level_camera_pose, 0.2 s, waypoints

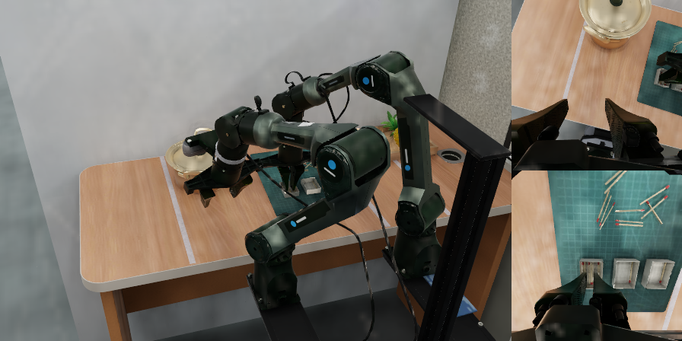R 84 710 1037, 1 100 -1, 97 -1 24, 9. L -75 622 869, -20 92 33, 85 0 52, 60. Camera 734, 0 54 84, 100 0 0
R521678509501600499597499524009 L481656467480592533585500552060

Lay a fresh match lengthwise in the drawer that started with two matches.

R521673510501600499596499529008 L481656467480592533586500552060
